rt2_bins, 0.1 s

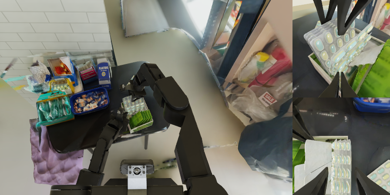R 531 46 104, -21 38 -90, 93 35 -8, 42. L 447 76 70, 78 -42 -46, -47 -88 0, 3. Camera 6 -12 1155, 45 -2 -89, 0 -100 2

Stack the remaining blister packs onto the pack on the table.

0 128 128 128 128 128 128 145 128 128 128 128 128 128 248
